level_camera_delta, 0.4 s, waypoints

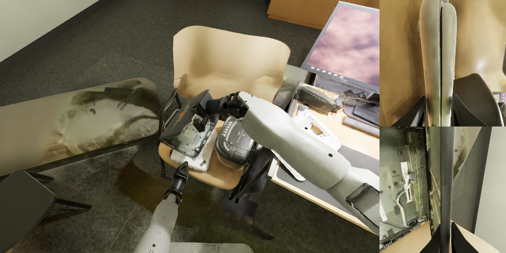R 10 594 466, -69 61 38, -54 -79 30, 10. L -29 923 362, 33 11 94, 11 -99 8, 28. Base. Camera 687, -1 84 54, 100 1 0

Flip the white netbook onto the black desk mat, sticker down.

R500500500500500500490 L493500470504501500472 B500500500
